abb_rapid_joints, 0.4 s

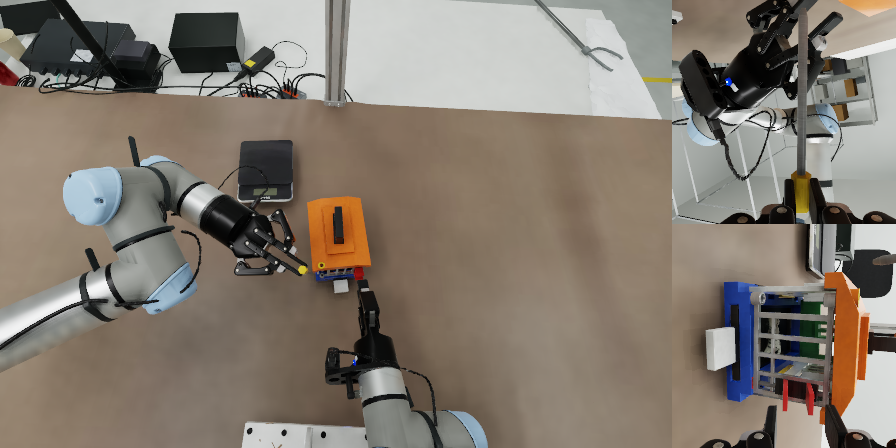R joints 3 -65 91 -50 24 -23, 376 -101 97, 92 12 -37, 37 6 93, 36. L joints -41 -126 -88 -37 -216 -29, 380 25 251, -50 -86 -7, 84 -50 19, 14. Camera 255 -28 725, 40 -1 -92, 4 -100 3
T_ROB_R: MoveAbsJ [2.7,-65.3,91.3,-50.1,23.6,-22.9], vmax, fine, tool0;
T_ROB_R: g_MoveTo 36.4;
T_ROB_L: MoveAbsJ [-41.0,-125.9,-88.4,-37.0,-216.4,-29.0], vmax, fine, tool0;
T_ROB_L: g_MoveTo 13.6;

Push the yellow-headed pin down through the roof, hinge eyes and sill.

T_ROB_R: g_MoveTo 36.2;
T_ROB_L: MoveAbsJ [-40.8,-127.8,-87.2,-31.7,-225.4,-37.2], vmax, fine, tool0;
T_ROB_L: g_MoveTo 0.3;
